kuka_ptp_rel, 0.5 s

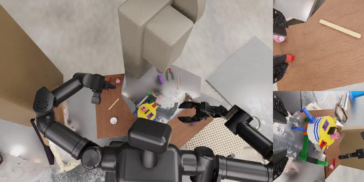R joints 140 -79 -111 -127 -49 -8 43, 280 -199 181, 6 82 -57, 100 -8 0, 55. L joints 82 118 67 -100 -53 -43 -33, 462 262 74, 27 -16 -95, 19 98 -12, 39. Camera 20 58 1302, 32 1 -95, 6 -100 1

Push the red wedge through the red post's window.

R: GRIP(54.7)
L: PTP_REL {A1 3.52, A2 -6.34, A3 -2.38, A4 -6.55, A5 -20.59, A6 10.62, A7 6.44}
L: GRIP(39.5)
